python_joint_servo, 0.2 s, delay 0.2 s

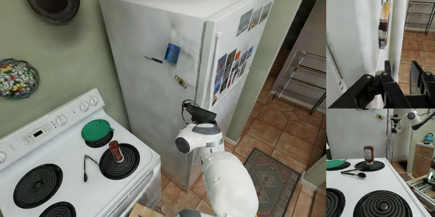R joints 40 -28 -35 -145 -121 155 -66, 573 39 256, 92 -14 -38, -15 -99 1, 35. Camera -123 -14 965, 65 30 -70, 40 -91 -2
arm.servo_j([0.693, -0.487, -0.606, -2.524, -2.115, 2.711, -1.145])
arm.gripper.move(0.035)

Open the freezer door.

arm.servo_j([0.704, -0.459, -0.607, -2.504, -2.120, 2.712, -1.115])
arm.gripper.move(0.036)
